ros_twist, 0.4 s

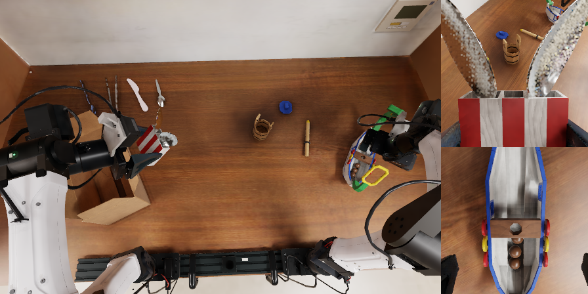R 298 -457 115, 18 -11 -98, -49 -87 1, 93. L 273 179 301, 38 -79 -49, -90 -44 1, 66. Camera 67 31 793, 36 -2 -93, -3 -100 0

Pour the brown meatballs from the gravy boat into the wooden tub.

right_twist: {linear: {x: 0.001, y: -0.001, z: 0.001}, angular: {x: 0.00, y: 0.00, z: 0.00}}
right_gripper: {position: 0.093}
left_twist: {linear: {x: 0.000, y: 0.001, z: 0.001}, angular: {x: 0.00, y: 0.01, z: 0.00}}
left_gripper: {position: 0.060}
